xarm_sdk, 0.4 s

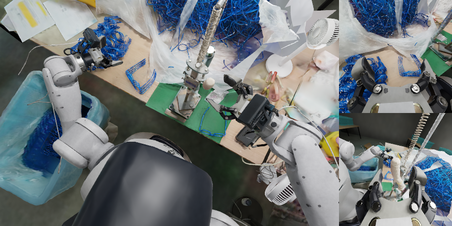R 339 2 452, 4 100 2, 97 -4 23, 70. L 352 451 190, 90 -34 -28, -36 -93 1, 126. Camera 134 13 921, 16 11 -98, 57 -82 0
right.set_servo_cartesian([338.7, 2.0, 451.9, 84.8, -76.7, -177.1])
right.set_gripper_position(473)
left.set_servo_cartesian([351.8, 450.5, 190.1, 178.9, -73.8, -19.9])
left.set_gripper_position(850)

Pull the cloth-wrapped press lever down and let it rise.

right.set_servo_cartesian([341.4, 30.6, 451.1, 85.0, -76.8, -176.8])
right.set_gripper_position(203)
